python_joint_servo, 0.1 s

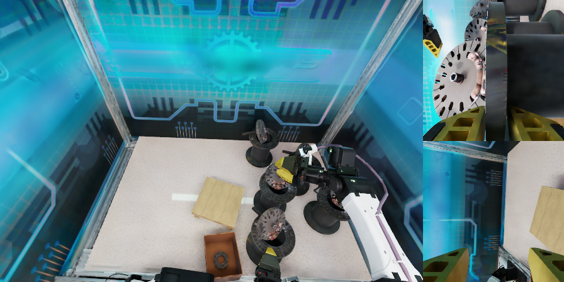R joints -4 80 77 -37 -63 41, 346 -177 335, 39 87 -30, 6 -35 -94, 46. L joints -94 125 64 60 -81 89, 129 -150 157, 97 -23 0, -1 0 -100, 18. Camera -59 43 895, 68 3 -73, 5 -100 1
right.servo_j([-0.066, 1.400, 1.339, -0.652, -1.100, 0.714])
right.gripper.move(0.046)
left.servo_j([-1.648, 2.185, 1.114, 1.053, -1.417, 1.552])
left.gripper.move(0.018)

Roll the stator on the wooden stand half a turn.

left.servo_j([-1.648, 2.198, 1.108, 1.101, -1.416, 1.599])
left.gripper.move(0.042)
